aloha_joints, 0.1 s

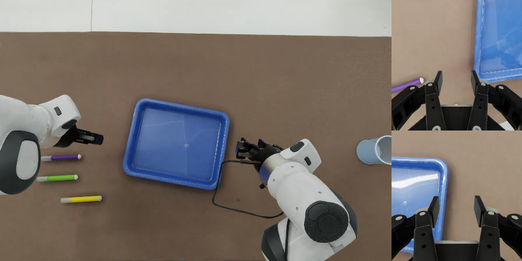R joints 27 -10 -2 -140 -16 157 47, 517 -159 158, 46 12 -88, -7 -98 -17, 50. L joints 10 -1 -21 -123 -16 122 13, 531 299 128, -1 -22 -97, -20 -96 22, 50. Camera 444 12 865, 15 -2 -99, 0 -100 2
[0.179, -0.021, -0.360, -2.144, -0.276, 2.137, 0.220, 0.57, 0.470, -0.173, -0.031, -2.445, -0.284, 2.742, 0.812, 0.57]

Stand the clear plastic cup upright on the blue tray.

[0.206, -0.097, -0.323, -2.190, -0.304, 2.062, 0.300, 0.57, 0.472, -0.299, -0.203, -2.521, -0.139, 2.597, 0.480, 0.57]
